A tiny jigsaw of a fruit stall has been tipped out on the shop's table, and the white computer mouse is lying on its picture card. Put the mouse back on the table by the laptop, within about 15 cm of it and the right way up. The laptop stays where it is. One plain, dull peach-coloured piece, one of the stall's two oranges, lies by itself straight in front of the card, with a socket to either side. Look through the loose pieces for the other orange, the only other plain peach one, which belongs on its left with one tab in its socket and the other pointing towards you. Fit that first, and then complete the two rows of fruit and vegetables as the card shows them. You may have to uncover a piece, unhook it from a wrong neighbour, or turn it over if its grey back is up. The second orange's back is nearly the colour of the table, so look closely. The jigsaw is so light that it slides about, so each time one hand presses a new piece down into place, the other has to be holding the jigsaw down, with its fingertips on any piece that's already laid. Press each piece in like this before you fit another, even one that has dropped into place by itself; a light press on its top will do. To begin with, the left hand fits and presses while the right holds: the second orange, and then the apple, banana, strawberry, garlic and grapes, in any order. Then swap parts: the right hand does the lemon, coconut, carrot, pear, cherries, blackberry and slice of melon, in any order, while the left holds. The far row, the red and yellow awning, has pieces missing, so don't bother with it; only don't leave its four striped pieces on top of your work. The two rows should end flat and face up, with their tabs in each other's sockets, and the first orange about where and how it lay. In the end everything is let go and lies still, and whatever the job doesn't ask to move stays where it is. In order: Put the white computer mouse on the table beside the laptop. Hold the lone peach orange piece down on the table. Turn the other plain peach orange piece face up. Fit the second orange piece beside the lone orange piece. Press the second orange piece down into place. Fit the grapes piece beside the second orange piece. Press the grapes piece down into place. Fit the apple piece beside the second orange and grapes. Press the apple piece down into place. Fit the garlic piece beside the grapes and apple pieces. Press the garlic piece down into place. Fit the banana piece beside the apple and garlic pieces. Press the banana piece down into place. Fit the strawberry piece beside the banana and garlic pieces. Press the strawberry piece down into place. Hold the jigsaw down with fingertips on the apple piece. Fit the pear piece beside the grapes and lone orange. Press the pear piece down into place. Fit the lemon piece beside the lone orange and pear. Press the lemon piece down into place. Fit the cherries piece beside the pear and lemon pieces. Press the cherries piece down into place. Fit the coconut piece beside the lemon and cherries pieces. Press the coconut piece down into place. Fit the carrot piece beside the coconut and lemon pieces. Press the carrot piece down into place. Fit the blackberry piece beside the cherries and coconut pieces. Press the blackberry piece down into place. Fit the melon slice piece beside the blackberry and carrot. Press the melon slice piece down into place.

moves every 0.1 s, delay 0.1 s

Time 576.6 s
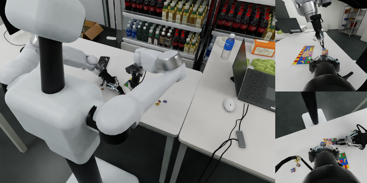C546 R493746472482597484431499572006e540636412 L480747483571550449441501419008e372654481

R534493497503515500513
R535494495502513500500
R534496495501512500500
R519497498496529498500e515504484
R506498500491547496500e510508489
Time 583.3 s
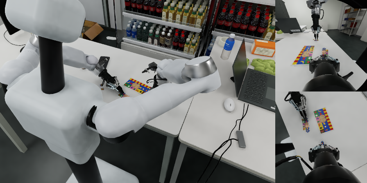C546 R525742469484598515582505557014e560621384 L480747483571550449441501419008e372654481

R525501490485592506500e478463517
R510502486487581503500e479471517
R493504481488569499500e480478519
R479505476489555496500e483488519
R466506474490542494500e501520509
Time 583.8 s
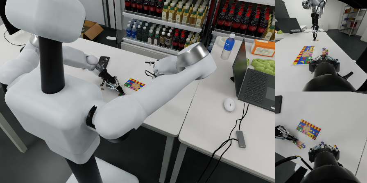C546 R525741473491597521598513485014e555613390 L480747483571550449441501419008e372654481

R455505478493528494500e512548502
R451503487498518497500e512554503
R452503496501512499500
R463502500502510498500
R466502500502507498500e492528514
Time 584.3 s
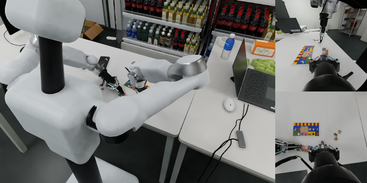C546 R509743467509598516583502444014e555629395 L480747483571550449441501419008e372654481

R475502500501506498500e494527510
R479503500502507498500
R483502501503507498500
R486502500502506498500e494525506
R489501501502505498500e496530502
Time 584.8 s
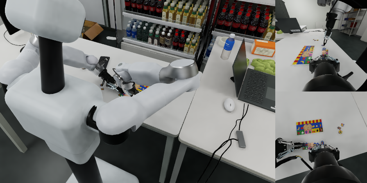C546 R499745467516597518575499433014e551639401 L480747483571550449441501419008e372654481

R488502500501505499500
R491502501
R492502502e497515501
R496501501e500516497
R496502500
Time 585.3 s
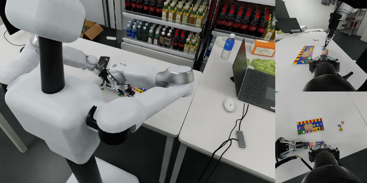C546 R494746467520596518571499430014e549648403 L480747483571550449441501419008e372654481

R501502501
R502502501
R502501501
R502500501
R502500501
hold
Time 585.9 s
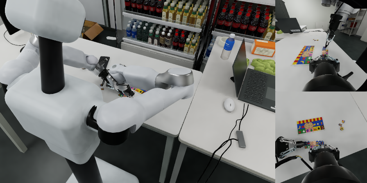C546 R494747467519597518571499430014e549650402 L480747483571550449441501419008e372654481

hold
hold
hold
R500500500501501500500
R501500500501502501500
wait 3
